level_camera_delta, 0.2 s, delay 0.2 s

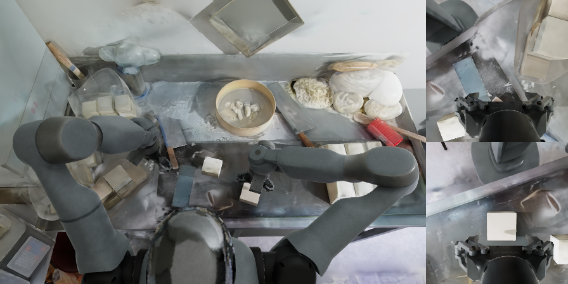R 164 1120 356, 0 100 0, -95 0 30, 102. L -225 1074 432, 0 100 0, -86 1 52, 100. Camera 1236, 0 89 45, 100 0 0

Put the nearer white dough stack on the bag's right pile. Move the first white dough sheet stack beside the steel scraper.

R500501499500500500501 L615513528501480501501
